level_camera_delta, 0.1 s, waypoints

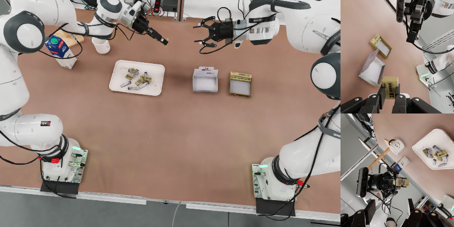R 136 769 758, -96 26 8, 14 71 -69, 59. L -11 823 756, 83 38 -40, 5 -77 -64, 20. Camera 1085, 2 91 41, 100 -2 0

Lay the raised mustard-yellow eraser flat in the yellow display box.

R464506514499504510501 L525469522505500475480
